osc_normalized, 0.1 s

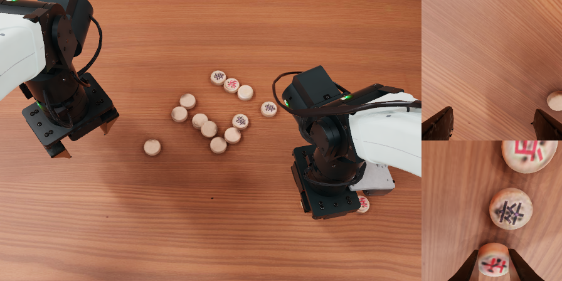R 233 -127 19, -3 3 -100, -98 -21 2, 23. L 303 211 84, 0 0 -100, 62 -79 0, 57. Camera -7 20 707, 44 1 -90, 1 -100 0

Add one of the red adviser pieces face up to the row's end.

[0.000, 0.000, 0.000, 0.000, 0.000, 0.000, 1.00, 0.000, 0.000, 0.000, 0.000, 0.000, 0.000, -0.28]
